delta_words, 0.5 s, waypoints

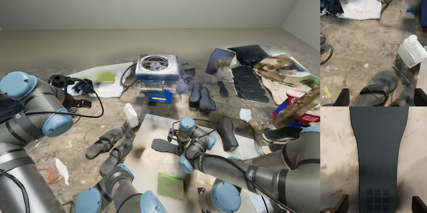R 141 881 360, -1 100 0, 28 0 96, 88. L -389 506 417, -3 87 50, 100 2 3, 87. Camera 928, 0 77 64, 100 0 0

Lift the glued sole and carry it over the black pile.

R left 1 down 39 near 1
